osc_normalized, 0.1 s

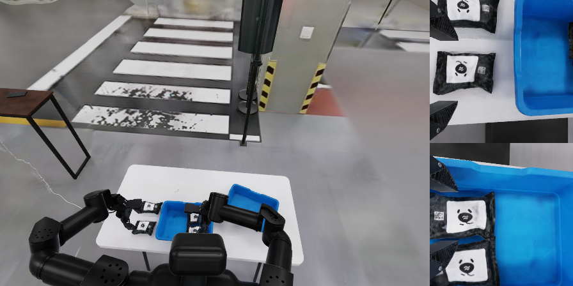R 388 54 71, -8 30 -95, 100 6 -7, 72. L 382 394 105, 2 -31 -95, -100 -2 -1, 85. Camera -104 -53 1293, 69 4 -72, 8 -100 3

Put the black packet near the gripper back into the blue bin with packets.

[0.000, -0.007, 0.021, 0.000, 0.000, 0.000, -0.35, -0.002, 0.011, 0.002, 0.000, 0.000, 0.000, -0.60]
